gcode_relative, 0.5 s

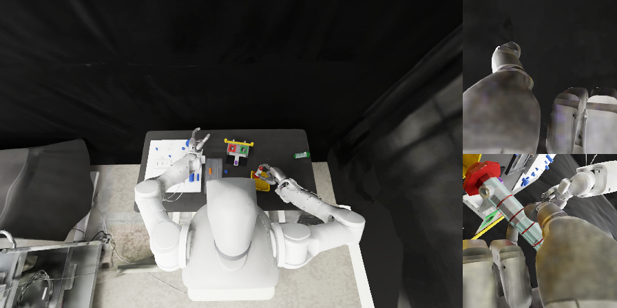R 378 -172 145, 21 83 -52, -96 27 6, 21, tips -39 -81 196, -38 -109 196, -19 -77 100, 0 -79 94, 19 -84 81. L 618 163 191, 66 -75 -7, 65 61 -46, 95, tips -58 48 199, -60 159 197, -17 76 101, 2 78 95, 22 81 85. Camera 48 -4 1268, 37 0 -93, -1 -100 -1

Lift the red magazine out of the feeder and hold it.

T1 G91 G1 X-17.9 Y-18.9 Z4.7 A-2.9 B-0.9 C0.6 S0.0
